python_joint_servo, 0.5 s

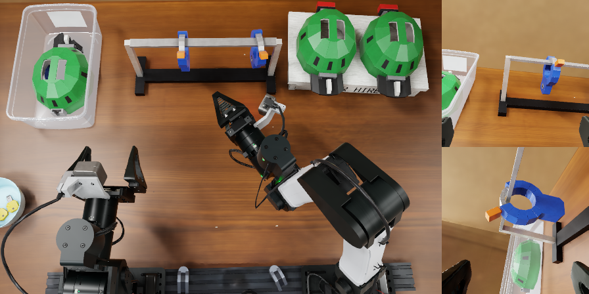R joints 35 114 33 82 3 74, 380 22 140, 83 56 -1, 13 -21 -97, 74. L joints 0 5 7 -5 2 -8, 242 236 214, 100 -7 -4, -6 -99 16, 92. Camera 30 32 894, 31 -1 -95, -2 -100 0
right.servo_j([0.616, 1.989, 0.568, 1.427, 0.045, 1.293])
right.gripper.move(0.074)
left.servo_j([0.004, 0.095, 0.128, -0.081, 0.036, -0.144])
left.gripper.move(0.092)

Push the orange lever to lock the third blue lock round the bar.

right.servo_j([0.503, 1.243, 0.207, 0.934, 0.172, 0.647])
right.gripper.move(0.077)
left.servo_j([0.017, 0.095, 0.127, -0.099, 0.038, -0.123])
left.gripper.move(0.094)
